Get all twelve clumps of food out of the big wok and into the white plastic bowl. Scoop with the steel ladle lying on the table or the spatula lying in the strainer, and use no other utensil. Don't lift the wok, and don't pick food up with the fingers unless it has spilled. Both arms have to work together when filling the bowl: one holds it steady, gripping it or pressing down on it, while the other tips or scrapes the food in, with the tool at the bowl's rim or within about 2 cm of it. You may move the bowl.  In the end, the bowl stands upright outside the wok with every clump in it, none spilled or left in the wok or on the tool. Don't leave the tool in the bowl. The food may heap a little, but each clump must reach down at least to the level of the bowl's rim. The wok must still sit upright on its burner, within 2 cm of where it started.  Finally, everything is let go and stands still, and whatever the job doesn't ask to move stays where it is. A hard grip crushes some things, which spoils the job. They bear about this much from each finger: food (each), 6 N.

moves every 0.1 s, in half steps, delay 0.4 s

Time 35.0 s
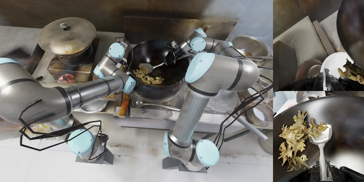C559 R552704434436576485497517599016 L465688432487582556582541459007

hold
hold
hold
hold
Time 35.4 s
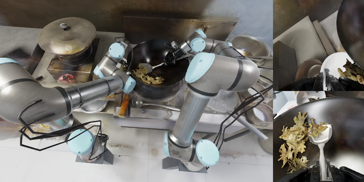C559 R551704433435575485497517599016 L465688432487582556582541459007

R479492494497504506490
R458486485492510515490
R436476483492510523490
R420468483493508529490
R436472489497506525490
R455478493498502518490
R473486497499502510490
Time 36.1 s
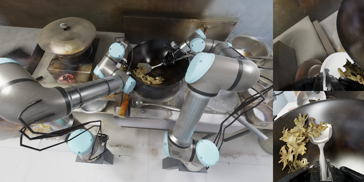C559 R548704432433573485498518598016 L465688432487582556582541459007

R488492499
R494496501
hold
hold
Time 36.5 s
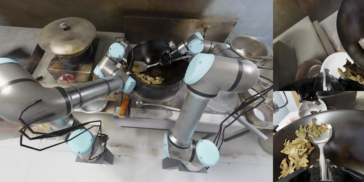C559 R541700431426566486499520598016 L466688432487582556582541459007

hold
hold
hold
R486492498501500506490
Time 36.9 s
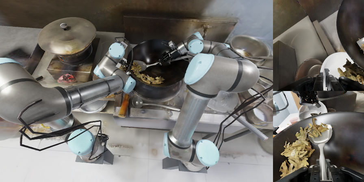C559 R539700430425565486499520598016 L466688432487582556582541459007

R472482497501500512490
R461468494504500514490
R457460495504498516490
R453450495503498512490
R451444493503498508490
R445424498502498484490
R442408500502496460490
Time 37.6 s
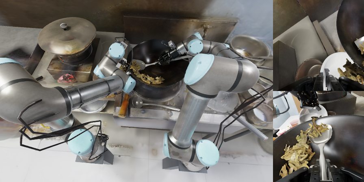C559 R537698430423562486498520598016 L466688432487582556582541459007

R434388507503492435490
R429374514505488417490
R420366519508486409490
R414360522511482402490
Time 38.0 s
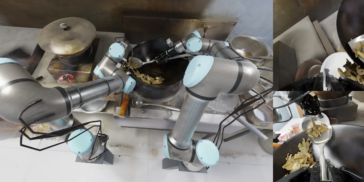C559 R531691429422560486497519598016 L466688432487582556582541459007

R401360519513480400490
R393364518515480400490
R388376510517480401490
R388386504519480403490
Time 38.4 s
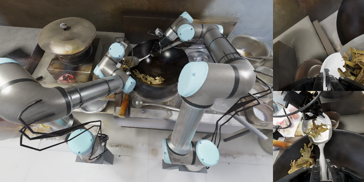C559 R522677430445582483498519598016 L466688432487582556582541459007

R401408499519484415490
R415426495518486428490
R447444498513490450490
R478456500508494467490
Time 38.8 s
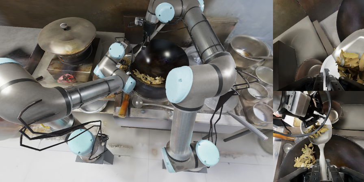C559 R510661433484598485496515599016 L466688432487582556582541459007

R510462503504496483490
R533464506501498494490
R565466509498498504490
R594468514498500514490
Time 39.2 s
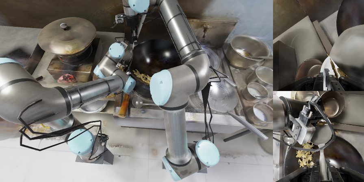C559 R500651432515598491494510599016 L466688432487582556582541459007

R619476517497500525490
R635490517495502531490
R625500516495502531490
R610506514495500529490
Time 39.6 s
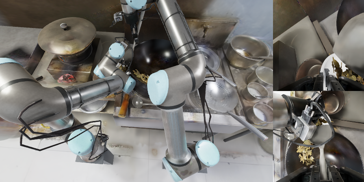C559 R502647433520598492493509599016 L466688432487582556582541459007

R578506510496500521490
R549506507498500514490
R527504505499500508490
R514502502
